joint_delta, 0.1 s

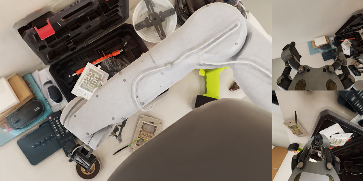R joints 3 -90 -23 -88 -13 -19 74, 309 45 94, 3 -10 -99, 93 37 -1, 15. L joints 79 -53 -112 -124 36 -5 -76, 458 350 343, 79 -21 -58, -25 -97 1, 121. Camera 193 18 1012, 16 -10 -98, -54 -84 0

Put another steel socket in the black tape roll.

R543566462479490455480501
